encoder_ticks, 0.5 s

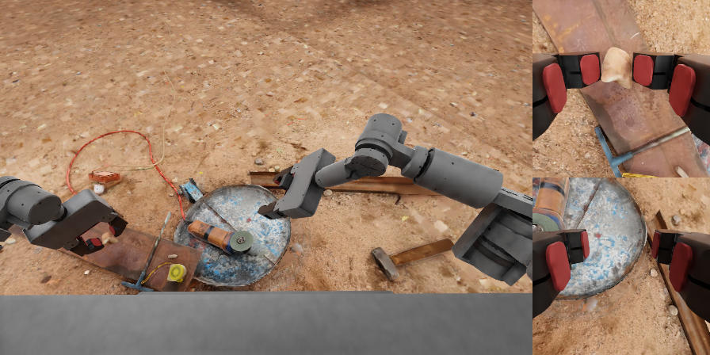R joints 152 -85 16 72 -131 62 -4, 604 -23 212, 38 38 -85, 88 -42 21, 106. L joints -93 -62 109 -103 -18 86 -66, 517 564 82, 21 8 -97, 65 -76 8, 21. Torso joints 25. Base. Camera 139 0 951, 59 0 -80, 0 -100 0
3772,1081,2233,2864,559,2754,2002,106,995,1344,3290,881,1838,3022,1292,21,25,0,0,2048

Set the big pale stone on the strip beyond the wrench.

3772,1081,2233,2864,559,2754,2002,106,1002,1332,3298,915,1852,2986,1298,50,25,0,0,2048
